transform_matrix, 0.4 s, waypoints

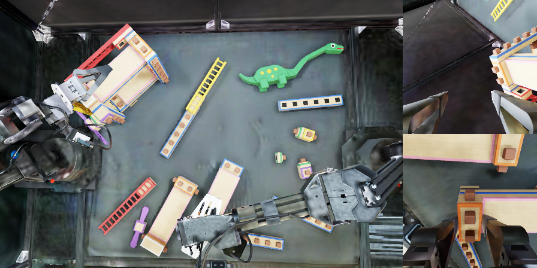R -166 29 88, -10 -16 -98, 90 -43 -2, 31. L 186 249 296, 59 -71 -39, 8 53 -84, 53. Camera -6 5 862, 10 6 -99, 0 -100 -6
right matrix: 0.420 0.902 -0.097 -0.166 0.889 -0.431 -0.158 0.029 -0.184 -0.020 -0.983 0.088; gripper: 0.031
left matrix: -0.805 0.081 0.588 0.186 -0.464 0.533 -0.708 0.249 -0.371 -0.842 -0.391 0.296; gripper: 0.053

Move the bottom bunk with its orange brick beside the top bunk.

right matrix: 0.402 0.912 -0.078 -0.162 0.892 -0.410 -0.190 0.021 -0.205 0.007 -0.979 0.068; gripper: 0.000
left matrix: -0.809 0.090 0.581 0.187 -0.456 0.527 -0.717 0.249 -0.371 -0.845 -0.385 0.296; gripper: 0.054
